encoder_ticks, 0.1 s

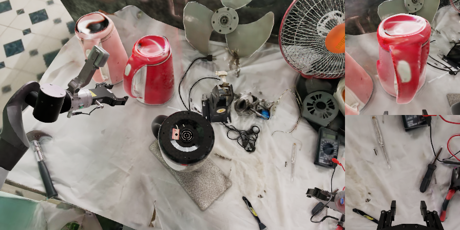R joints 110 92 -138 -117 135 31 -52, 300 -402 124, 18 -5 -98, -36 -93 -2, 46. L joints -16 54 24 -98 -46 46 -13, 512 258 167, 61 -36 -71, -51 -86 0, 65. Camera 129 1 901, 42 8 -91, 18 -98 0
3300,3097,478,722,3589,2396,1461,46,1860,2658,2321,929,1525,2573,1899,65

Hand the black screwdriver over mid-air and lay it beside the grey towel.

3289,3104,464,760,3602,2361,1464,45,1860,2658,2321,929,1525,2573,1899,66
